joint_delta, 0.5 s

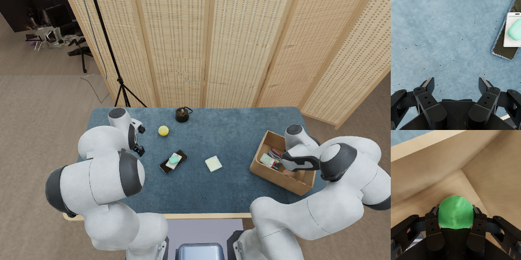R joints -72 28 40 -133 -73 140 40, 418 -541 39, -8 -36 -93, -83 -48 26, 50. L joints 6 -4 8 -150 1 145 -5, 419 352 145, -1 0 -100, -46 -89 0, 78. Camera -136 39 1189, 56 -1 -83, 1 -100 2

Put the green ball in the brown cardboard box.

R502500500500500497500524 L500500500500500500500501
